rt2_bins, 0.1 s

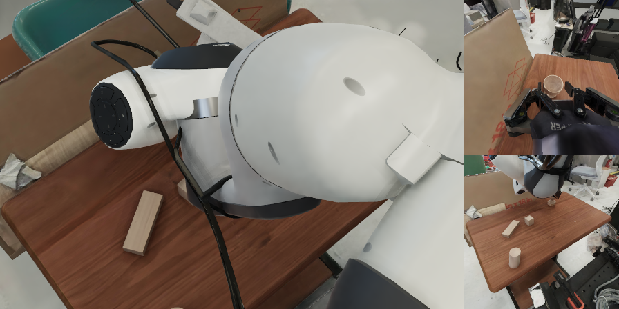R 673 -75 60, 19 -75 -63, -97 -26 1, 64. Camera 259 283 822, 38 -28 -88, -60 -80 0

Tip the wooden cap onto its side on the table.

0 128 128 129 128 128 129 188
